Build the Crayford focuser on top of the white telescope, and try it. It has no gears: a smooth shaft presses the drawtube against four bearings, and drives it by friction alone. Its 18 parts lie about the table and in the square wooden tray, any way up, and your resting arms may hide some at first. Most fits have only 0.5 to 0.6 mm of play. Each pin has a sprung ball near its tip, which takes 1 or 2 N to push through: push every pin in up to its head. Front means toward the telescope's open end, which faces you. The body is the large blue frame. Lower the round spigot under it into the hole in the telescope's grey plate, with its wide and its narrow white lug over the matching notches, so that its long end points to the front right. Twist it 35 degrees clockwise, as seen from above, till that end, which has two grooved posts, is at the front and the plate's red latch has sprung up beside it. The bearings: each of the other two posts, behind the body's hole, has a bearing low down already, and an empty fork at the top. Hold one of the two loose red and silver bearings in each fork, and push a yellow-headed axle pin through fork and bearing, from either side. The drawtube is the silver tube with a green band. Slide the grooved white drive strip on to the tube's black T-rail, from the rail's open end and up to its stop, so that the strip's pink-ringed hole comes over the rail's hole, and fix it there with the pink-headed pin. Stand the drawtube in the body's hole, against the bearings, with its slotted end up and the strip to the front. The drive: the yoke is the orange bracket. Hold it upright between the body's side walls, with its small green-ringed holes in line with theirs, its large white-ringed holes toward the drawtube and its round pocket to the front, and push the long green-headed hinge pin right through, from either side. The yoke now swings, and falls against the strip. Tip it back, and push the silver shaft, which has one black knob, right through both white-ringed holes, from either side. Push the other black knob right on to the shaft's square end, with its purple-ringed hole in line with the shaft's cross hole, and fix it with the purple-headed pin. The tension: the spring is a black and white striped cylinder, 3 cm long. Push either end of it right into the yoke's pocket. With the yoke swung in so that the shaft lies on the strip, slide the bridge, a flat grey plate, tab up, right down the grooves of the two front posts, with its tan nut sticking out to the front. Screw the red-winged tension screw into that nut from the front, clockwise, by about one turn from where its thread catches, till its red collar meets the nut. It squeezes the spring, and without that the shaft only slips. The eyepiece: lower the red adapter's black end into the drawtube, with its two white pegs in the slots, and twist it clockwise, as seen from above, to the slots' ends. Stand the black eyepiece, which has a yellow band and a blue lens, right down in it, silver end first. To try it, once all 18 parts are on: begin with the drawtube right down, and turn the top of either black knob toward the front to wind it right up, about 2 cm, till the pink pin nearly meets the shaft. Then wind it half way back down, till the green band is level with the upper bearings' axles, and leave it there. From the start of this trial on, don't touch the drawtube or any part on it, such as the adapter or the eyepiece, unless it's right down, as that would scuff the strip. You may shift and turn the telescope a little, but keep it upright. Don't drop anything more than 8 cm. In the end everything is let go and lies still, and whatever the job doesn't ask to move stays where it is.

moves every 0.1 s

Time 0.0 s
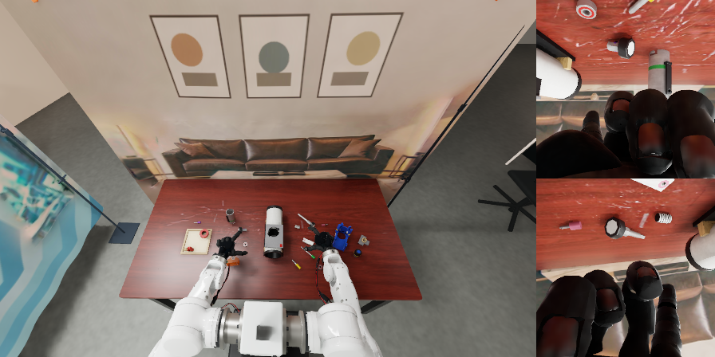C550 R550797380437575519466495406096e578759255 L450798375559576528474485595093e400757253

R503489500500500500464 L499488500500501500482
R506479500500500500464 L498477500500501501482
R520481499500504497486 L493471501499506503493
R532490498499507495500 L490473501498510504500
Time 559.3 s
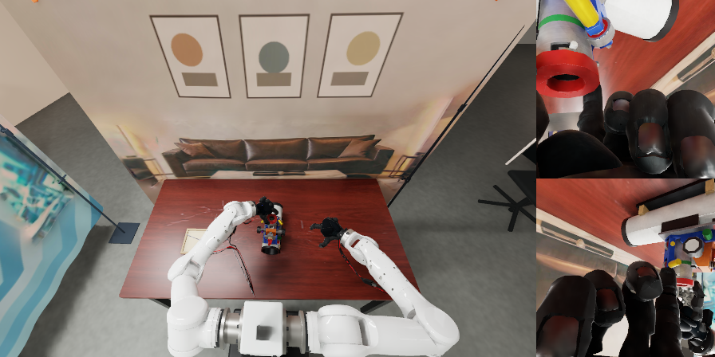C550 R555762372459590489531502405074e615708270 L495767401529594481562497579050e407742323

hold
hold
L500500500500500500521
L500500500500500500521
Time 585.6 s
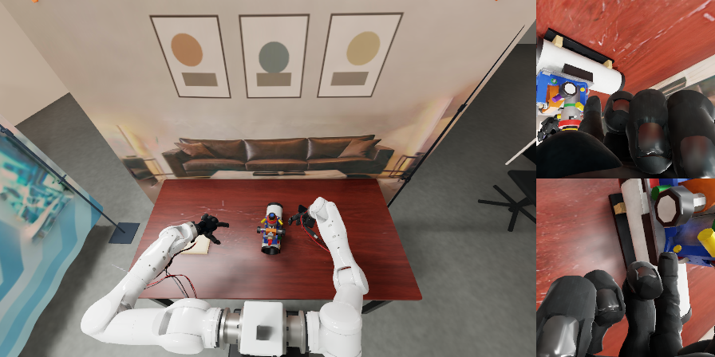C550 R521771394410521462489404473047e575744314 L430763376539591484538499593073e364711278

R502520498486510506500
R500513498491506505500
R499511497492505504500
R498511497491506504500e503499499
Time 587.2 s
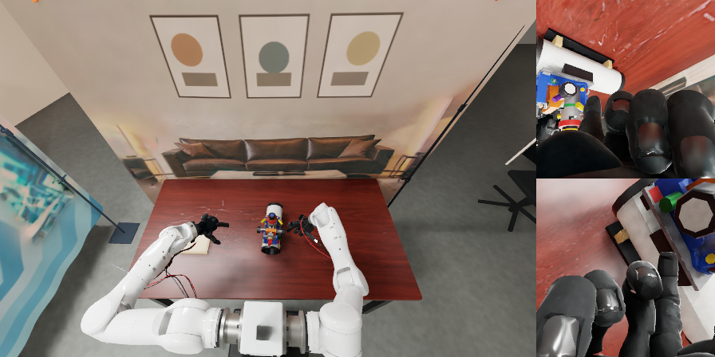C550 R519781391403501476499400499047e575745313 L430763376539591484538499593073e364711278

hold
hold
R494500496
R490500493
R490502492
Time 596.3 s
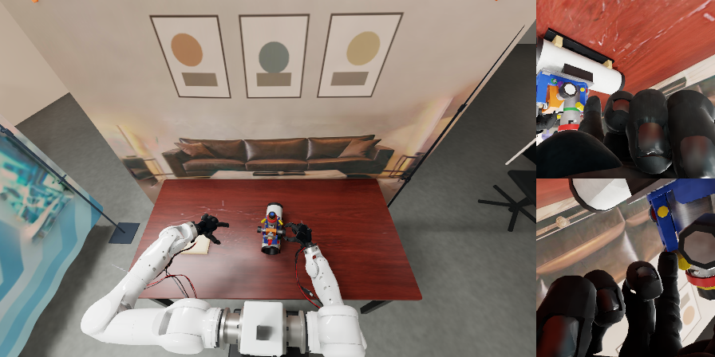C550 R515782388407533518489522403046e567765270 L430763376539591484538499593073e364711278

R501499497481500502500
R500498498481500501500
R500497498481500501500
R500497498482500502500
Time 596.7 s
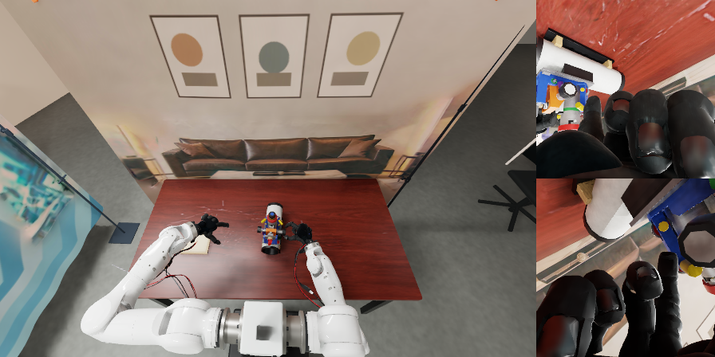C550 R515782388406534509488493401046e569764268 L430763376539591484538499593073e364711278

R500498498482500502500
R499498498481500502500
R499496499481500502500
R500496500482499502500
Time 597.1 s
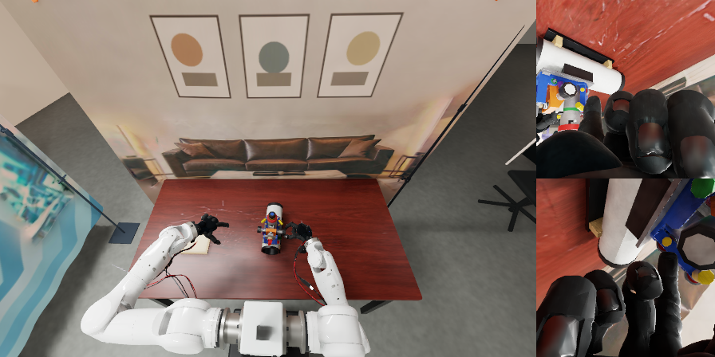C550 R515783387405531499489465407047e570764270 L430763376539591484538499593073e364711278

R500496501482499501500
R500496501482500501500
R500495501482500502500
R500496501481500502500
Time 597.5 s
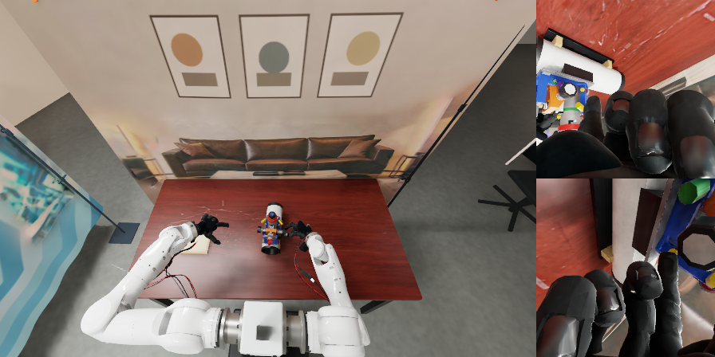C550 R515782386404527491491441420047e571763276 L430763376539591484538499593073e364711278

R500497501481500501500
R499497501482500501500
R499498501482500502500
R500498501481500502500
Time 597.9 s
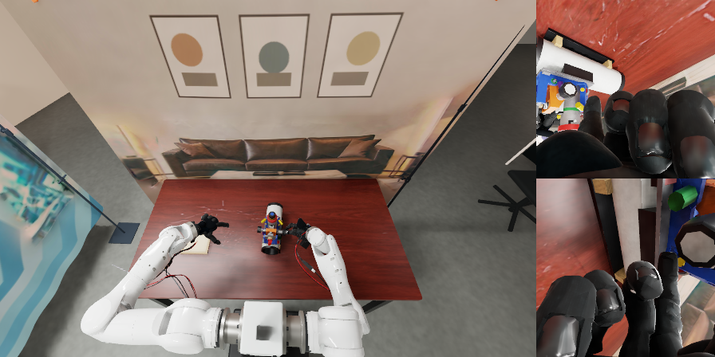C550 R515782386403520484493421439047e573761285 L430763376539591484538499593073e364711278

R500498501481500501500
R500498502481499501500
R500498502481499501500
R500499502481500501500
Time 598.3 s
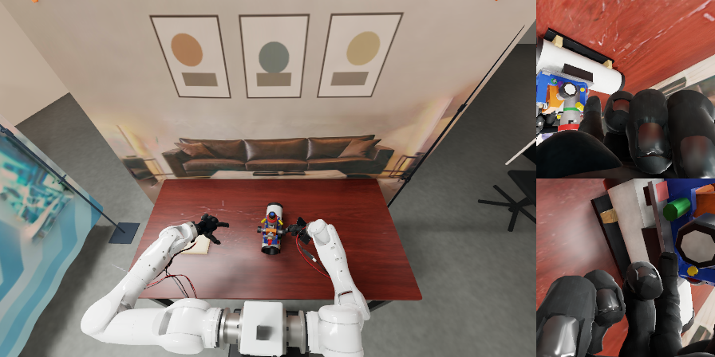C550 R515781386403512479496407463047e575756295 L430763376539591484538499593073e364711278

R500498501481500501500
R500499501480500501500
R501499502481500501500e496487525
R500499502481500501500e495486525
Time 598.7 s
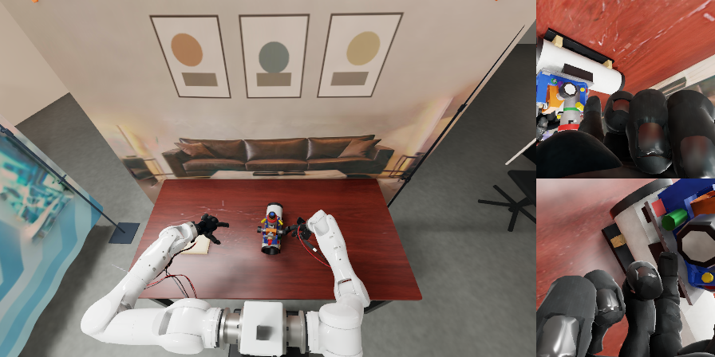C550 R515781386403503477499400491047e575751306 L430763376539591484538499593073e364711278

R499499502480500502500
R499499502480500501500
R499499502481500501500
R498499502482500501500
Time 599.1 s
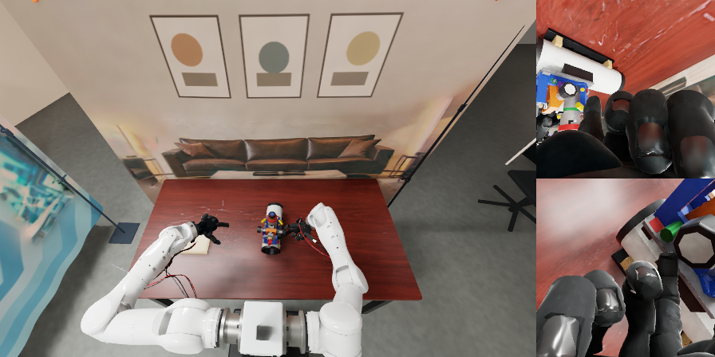C550 R515780386403493477502402518047e574744315 L430763376539591484538499593073e364711278

R496501502486500500500e498479521
R494501502490500500500e499481517
R496502502493500499500
R498502501496500499500
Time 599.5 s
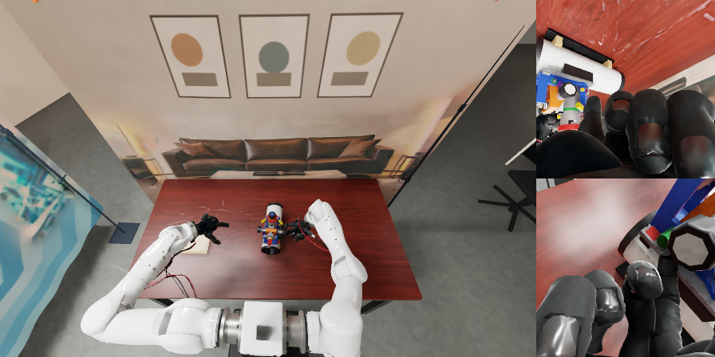C550 R513780387403489478503405531047e573738321 L430763376539591484538499593074e364711278

R498501500
hold
hold
hold
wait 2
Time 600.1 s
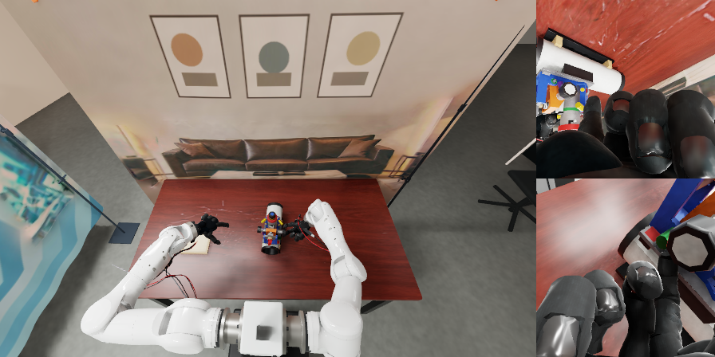C550 R513780387403489478503405532047e572737322 L430763376539591484538499593074e364711278

R499500500500500500477
R499500500500500500477
R500500500500500500491
hold
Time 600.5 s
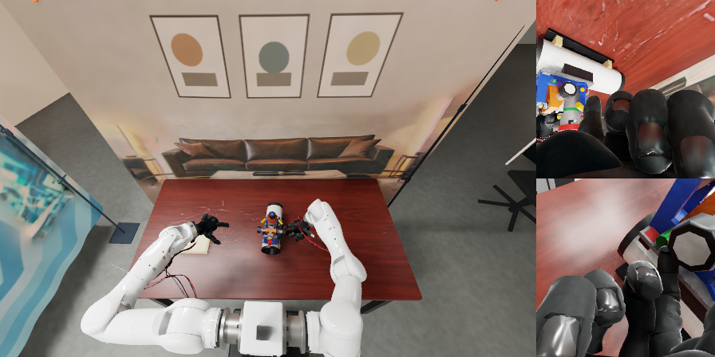C550 R513780387403489478503405532034e572738321 L430763376539591484538499593074e364711278

hold
hold
R500500500500500500506
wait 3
R500500500504500500500
R500500500508500499500
R500500499512500499500
R500501499515500499500
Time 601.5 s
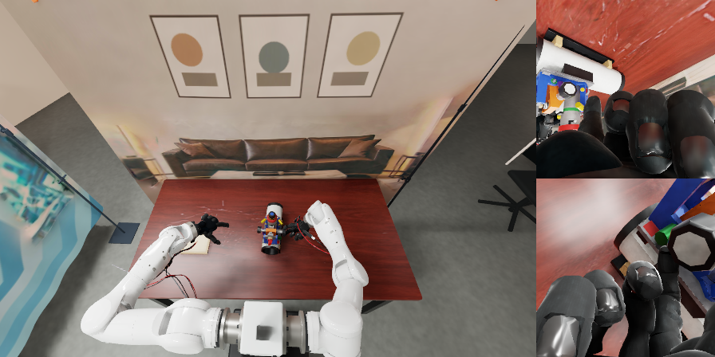C550 R513780387403494477501402519034e575740318 L430763376539591484538499593074e364711278

R500501499518500499500e514513479
R499501499519500499500e513514477
R500500498520500499500
R500500498520500499500
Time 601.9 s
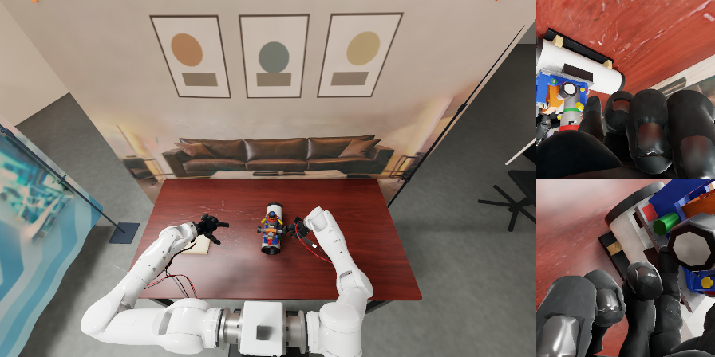C550 R513781387403503476499400492033e578746309 L430763376539591484538499593074e364711278

R500501498519500499500
R500500498519500499500
R500500498520500499500
R500501498520500499500
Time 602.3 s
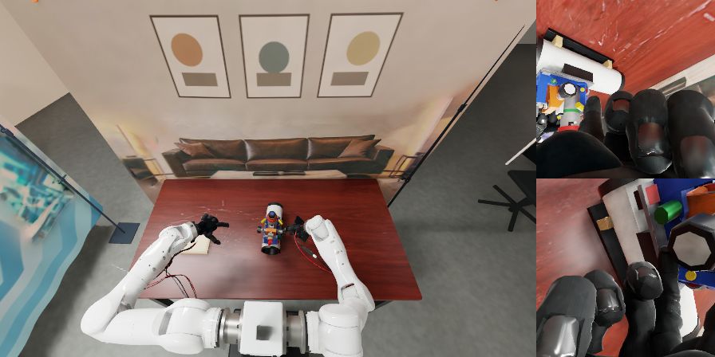C550 R513781387403513478496407464033e579753299 L430763376539591484538499593074e364711278

R500501497519500499500
R499501498519501498500
R499501498520501498500e494515472
R500501498520500499500e493513472
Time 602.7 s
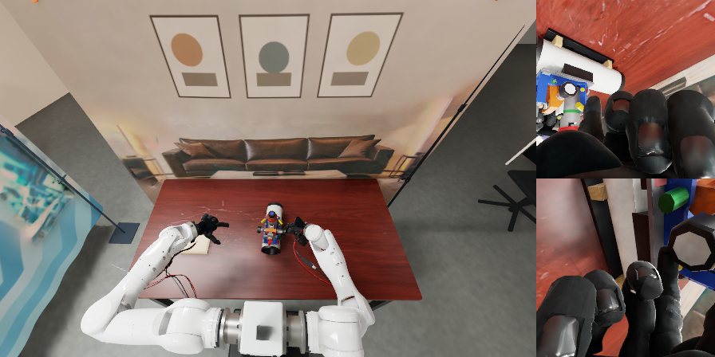C550 R513781387404522483493421439033e577758288 L430763376539591484538499593074e364711278

R500502498519500499500
R500502498519500499500
R500501498519501499500
R500502498519501499500
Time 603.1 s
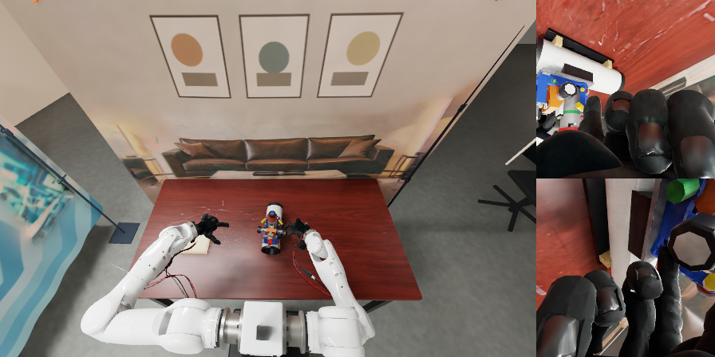C550 R513781387404528491491442419033e576761279 L430763376539591484538499593074e364711278

R500502498519500499500
R500502498519500499500
R500502498519500498500
R500502498518500498500
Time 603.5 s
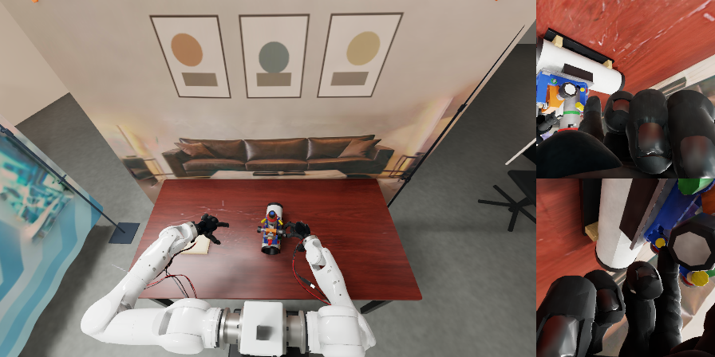C550 R513781387406533499489467406033e575762273 L430763376539591484538499593074e364711278

R500503499518500499500
R500503499519500499500
R500503499517500499500
R500503499516501499500
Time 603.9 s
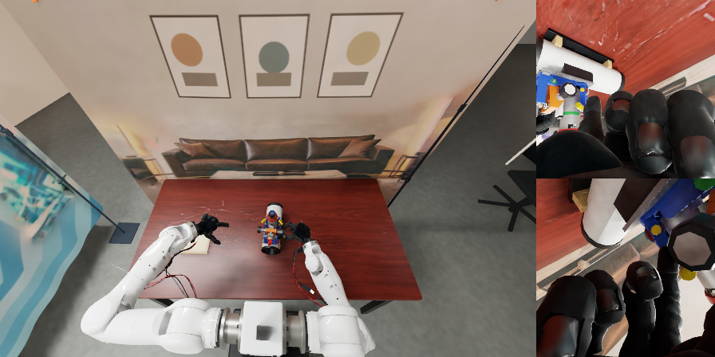C550 R513781388407535508489494401033e574763270 L430763376539591484538499593074e364711278

R500503499513501499500
R500503499509500500500
R500503499504500500500
R500502499
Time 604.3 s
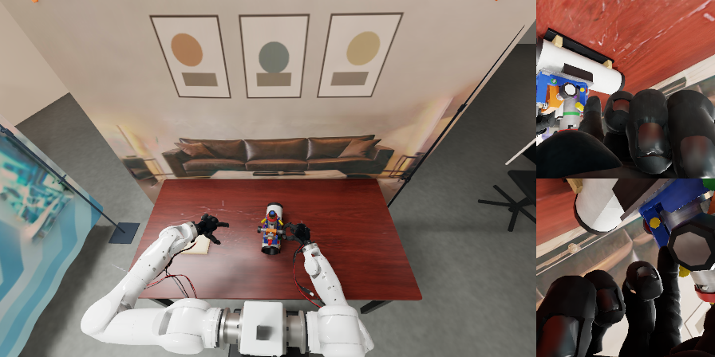C550 R513781388407534512489505401033e573763270 L430763376539591484538499593074e364711278

R500502499
R499502499
R500502499
R500502499
R500502499
R500502499
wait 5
R500501500496500500500
R500501500492500501500
R500500499487500502500
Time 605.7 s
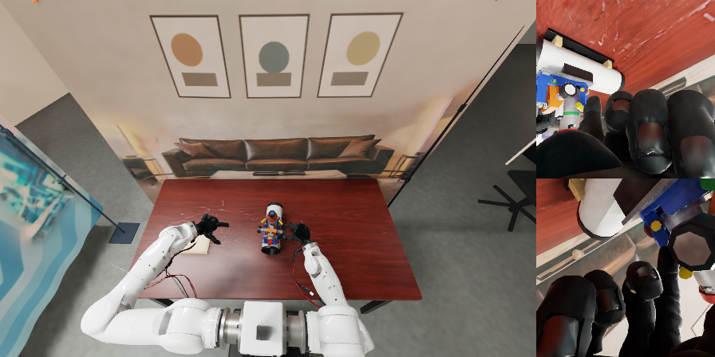C550 R513781388406534510488497401033e573763270 L430763376539591484538499593074e364711278

R500500499485500502500
R500499499483499501500
R500499500481499501500
R500499500481499502500
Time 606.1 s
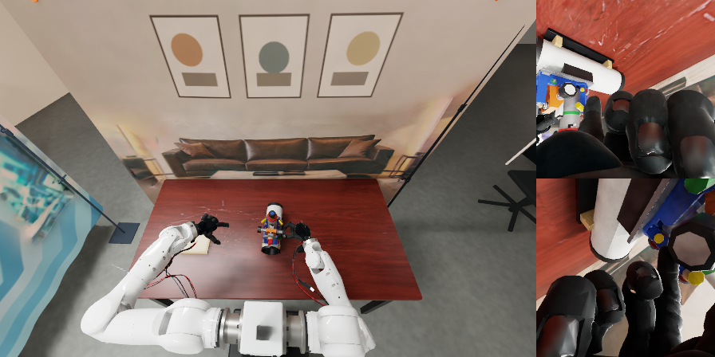C550 R513781387405532502489472405033e574762271 L430763376539591484538499593074e364711278

R500499500481500502500
R500499500480500502500
R500499500480499502500
R500499500481499502500
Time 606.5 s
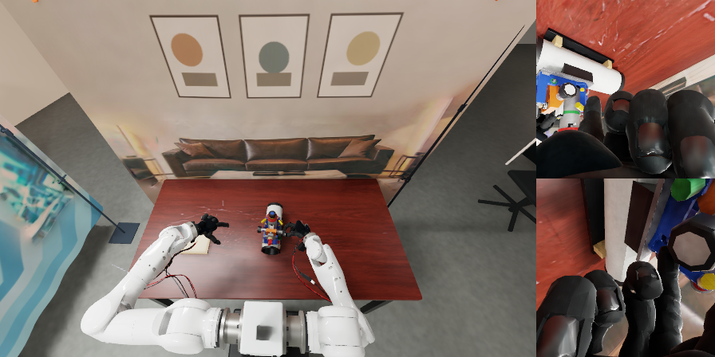C550 R513781387404527493491446417033e575762277 L430763376539591484538499593074e364711278

R500499500481499502500
R500499500481499502500
R500499501481499502500
R500499501480499502500
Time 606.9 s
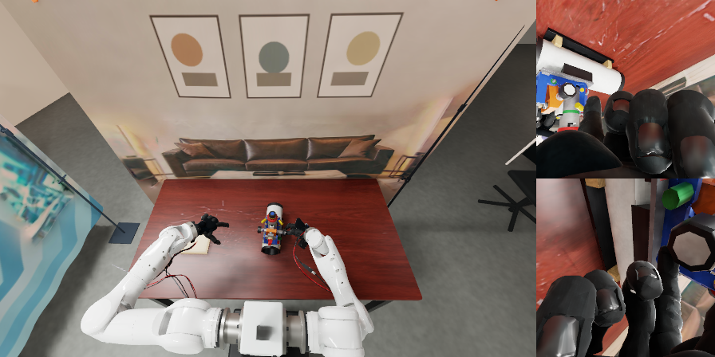C550 R513782387403521486494424435033e576759285 L430763376539591484538499593074e364711278

R500499501480500502500
R500499501481500502500
R500499501481499502500
R500499501480499502500
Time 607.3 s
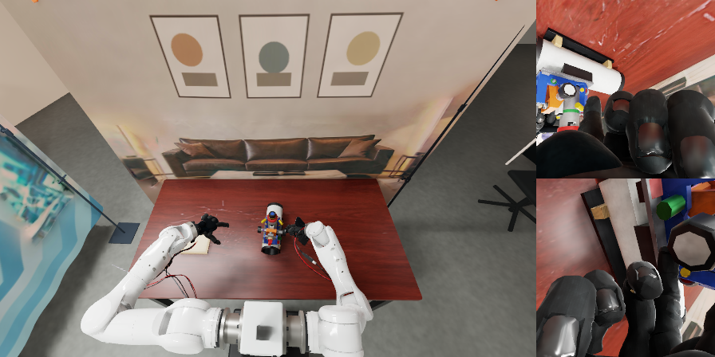C550 R513781387403512481497409459033e577756295 L430763376539591484538499593074e364711278

R499498501480499502500
R499498501481500502500
R500499501481500502500
R500499502480499502500
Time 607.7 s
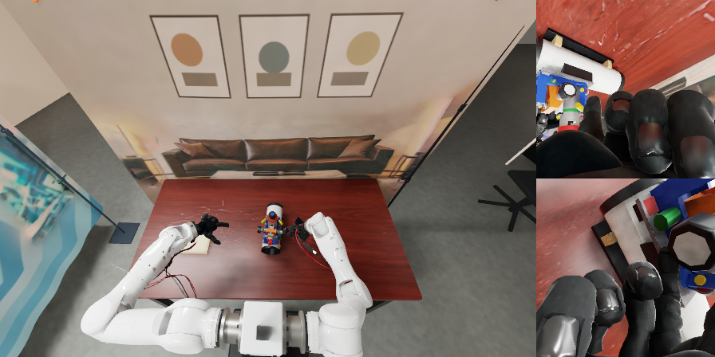C550 R513781386402503478501401486033e577750304 L430763376539591484538499593074e364711278

R499499502480499502500
R500499502482500501500e493486523
R500499502484500501500e493487520
R499499502487500501500
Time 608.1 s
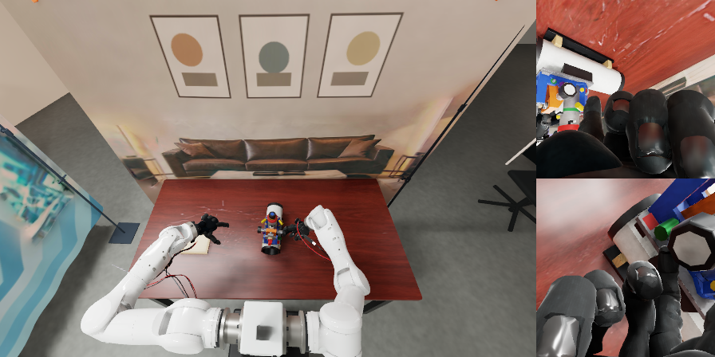C550 R513781386403494478504401511033e576745313 L430763376539591484538499593074e364711278

R500499502490500501500
R500499502495500501500
hold
hold
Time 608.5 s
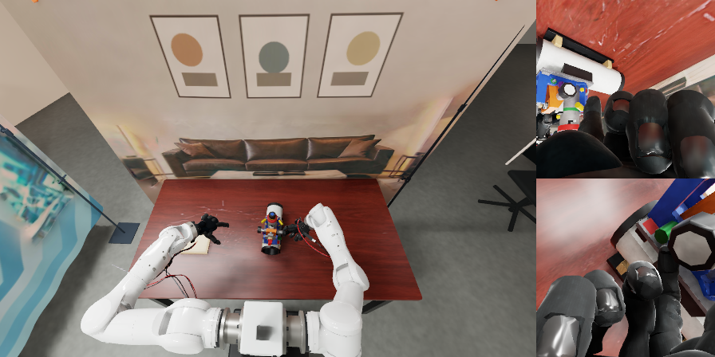C550 R513781386403491479505402518033e575743316 L430763376539591484538499593074e364711278

hold
hold
hold
R500499501500500500521
R500499501500500500521
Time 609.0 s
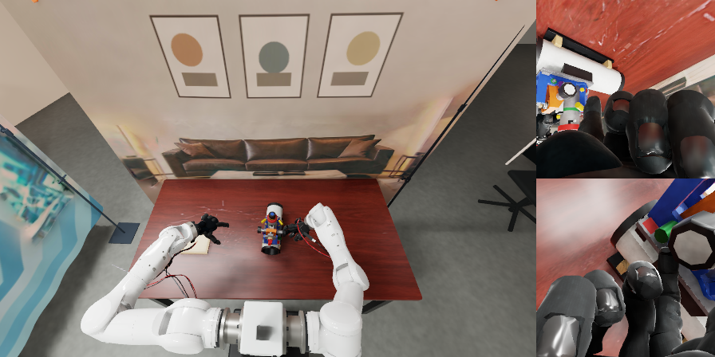C550 R513781387403491479505402518041e575742316 L430763376539591484538499593074e364711278

R499499500500500500511
hold
hold
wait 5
R506501503
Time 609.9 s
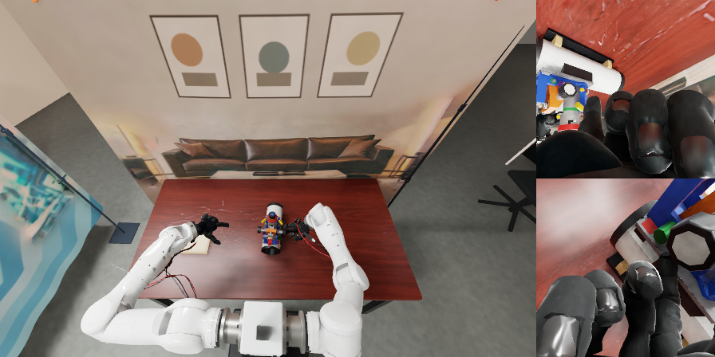C550 R513781387403491479505402518047e575742316 L430763376539591484538499593074e364711278

R512503506
R520504511
R525503513
R522499508506497499500
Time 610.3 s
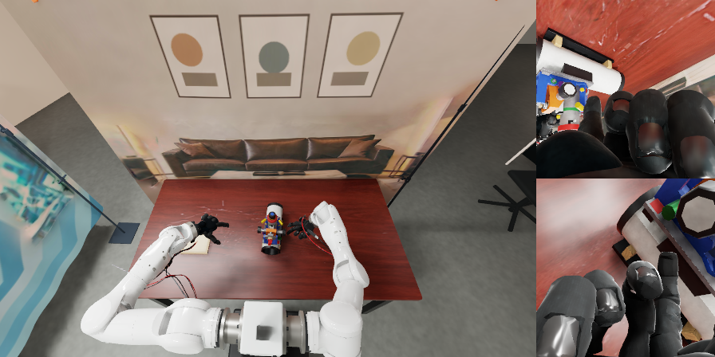C550 R520782390403492477504401517047e575740318 L430763376539591484538499593074e364711278

R518496503512494497500e516493496
R515494499515492497500e520495491
R516495496516491496500
R514494495517491496500
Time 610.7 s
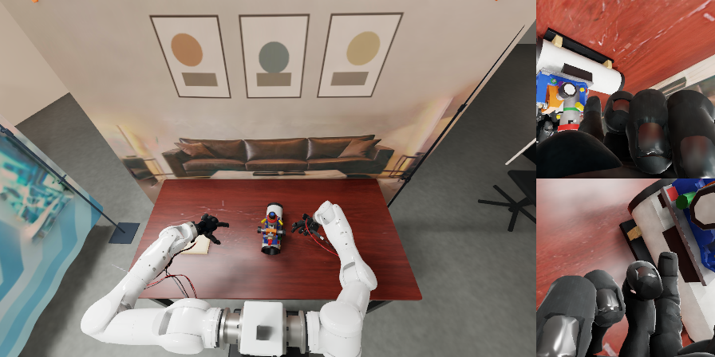C550 R526780390406503466499400496047e581738315 L430763376539591484538499593074e364711278

R514494494517491496500
R513494494516491496500
R513494494516491496500
R513494494517491496500
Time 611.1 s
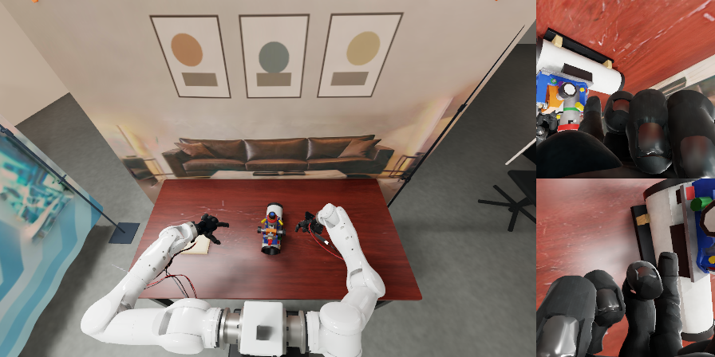C550 R531777387412518456495404472047e587739309 L430763376539591484538499593074e364711278

R513494493517492497500
R513494493516492497500
R512494493516491496500
R512493493516491496500
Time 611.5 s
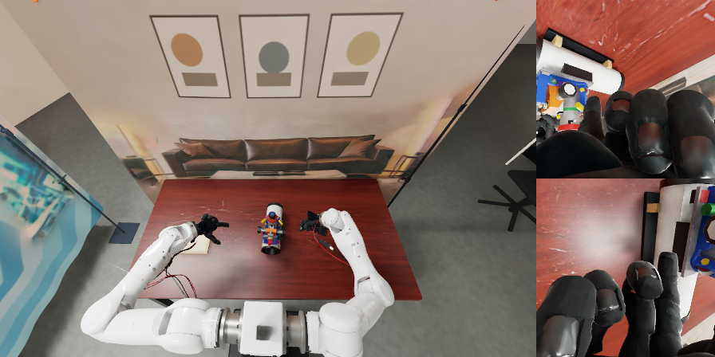C550 R535774385419533451495414450047e593738302 L430763376539591484538499593074e364711278

R512494493516491496500
R513494493516492496500
R512494492516492496500
R512494492516491496500
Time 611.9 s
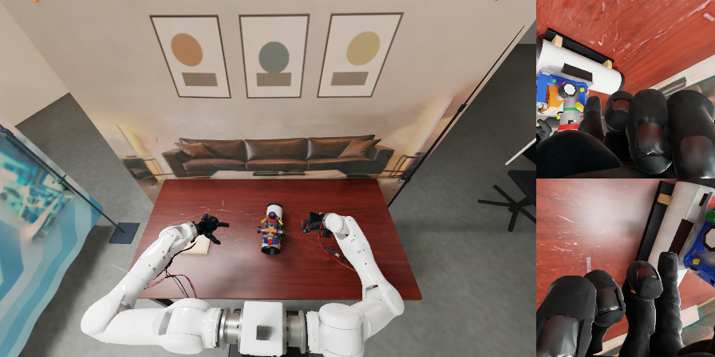C550 R540772382428549452498428431047e599737294 L430763376539591484538499593074e364711278

R512494492516491496500
R512494493517491496500
R512494492517491496500
R512495491516492496500
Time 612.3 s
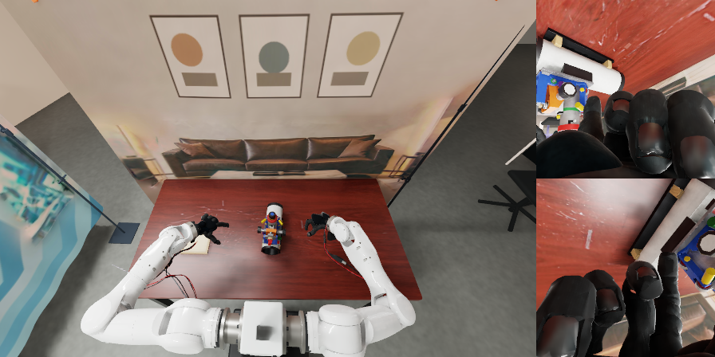C550 R544769380437564457504447415047e604733287 L430763376539591484538499593074e364711278

R512495491515492496500
R511495492515491496500
R511494492516491496500
R511495492516491496500
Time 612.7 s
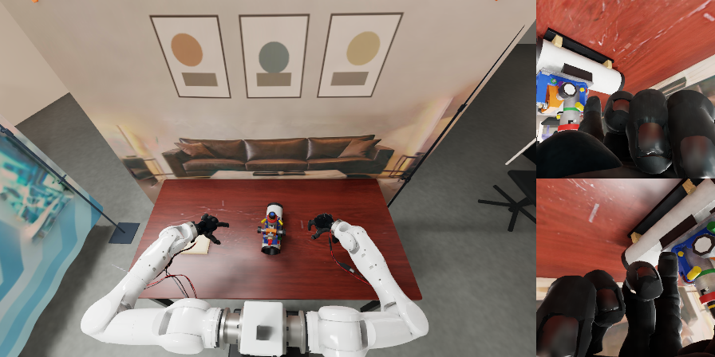C550 R548766377446577466513467406047e608728279 L430763376539591484538499593074e364711278

R511495491516491496500
R511495491516491496500
R511496491515491496500
R509498493512493496500
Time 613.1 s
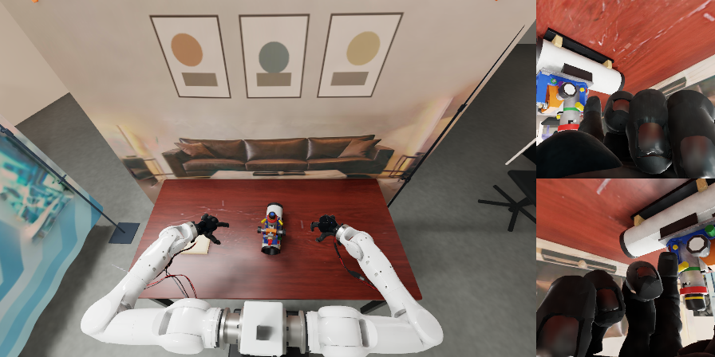C550 R552763374454586478523488403047e612721272 L430763376539591484538499593074e364711278

R507498494510495497500
R505498495508495498500
R505499495507495498500e502493493
R506499496507496498500
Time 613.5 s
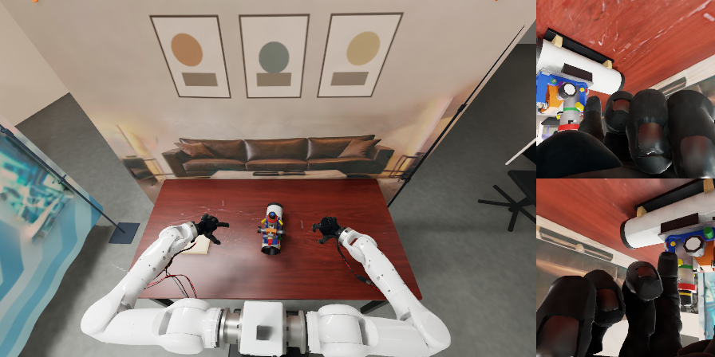C550 R553762373458590487530500405047e613716269 L430763376539591484538499593074e364711278

R504499497504498499500
R501500498
hold
hold
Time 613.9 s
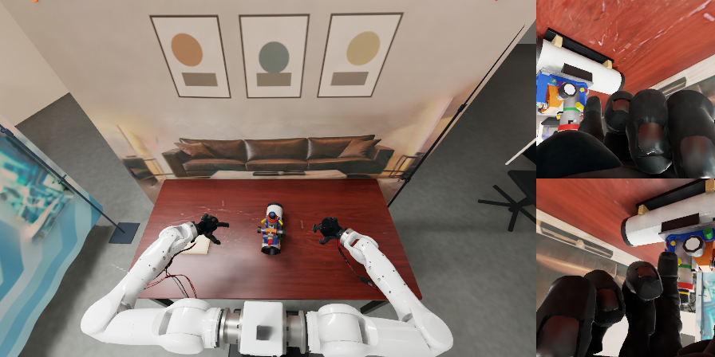C550 R554762372459590488531501405047e614715269 L430763376539591484538499593074e364711278

hold
hold
hold
hold
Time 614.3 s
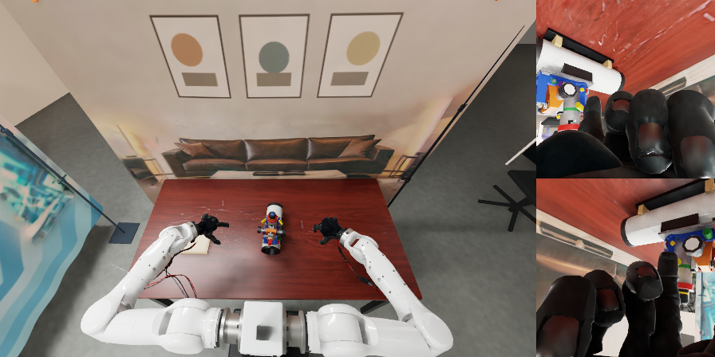C550 R554762372459590488531501405047e614715269 L430763376539591484538499593074e364711278

hold
hold
hold
hold
